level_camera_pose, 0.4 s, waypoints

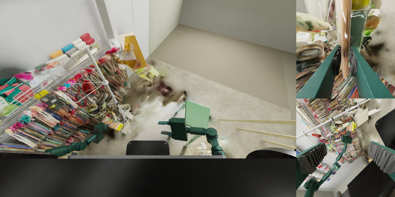R 95 708 185, -88 44 20, 27 79 -56, 80. L -399 984 274, 18 72 67, -18 69 -70, 16. Base. Camera 1590, 0 86 51, 100 0 0
R524677296412544520527579444080 L400746318518572567482569430016 B500500500

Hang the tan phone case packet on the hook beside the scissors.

R524677296412544519527578444080 L399742315518574565483568428000
